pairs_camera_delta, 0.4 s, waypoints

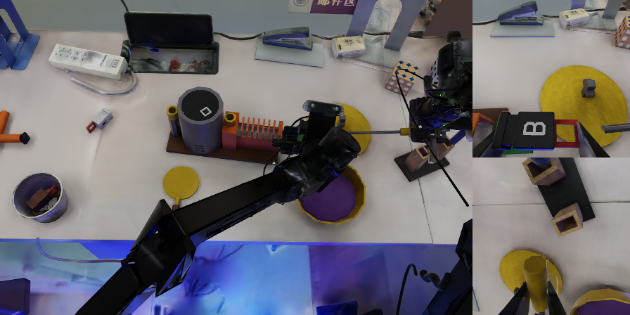R 364 -55 836, 2 24 97, -5 97 -24, 15. L 167 -56 873, 15 -50 85, 98 16 -8, 65. Camera 840, 1 -47 -88

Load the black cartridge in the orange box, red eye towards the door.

R: position x=+0 y=+0 z=+0 rotation rx=-0.1 ry=+0.0 rz=+0.1 grip=-15 | L: position x=-6 y=+3 z=+15 rotation rx=+0.7 ry=-1.4 rz=-2.3 grip=-41
